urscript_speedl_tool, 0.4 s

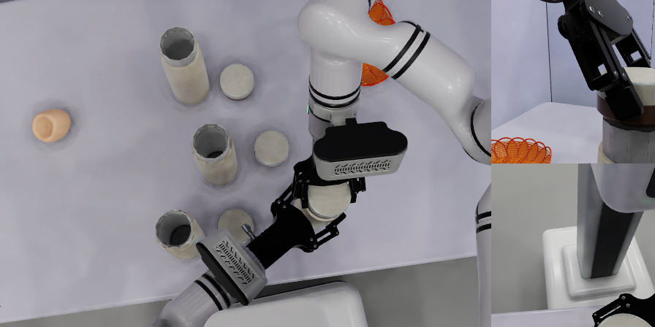R 111 967 108, 5 87 -50, -99 0 -12, 59. L 112 1046 108, 74 26 62, 63 3 -77, 61. Camera 1214, 0 99 16, 100 0 0

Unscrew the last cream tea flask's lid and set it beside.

speedl(in_tool([0.003, -0.006, -0.004, 0.00, 0.00, 0.01]), a=5) # right
rq_move(47) # right
speedl(in_tool([0.000, 0.000, 0.000, 0.00, 0.00, 0.00]), a=5) # left
rq_move(174) # left
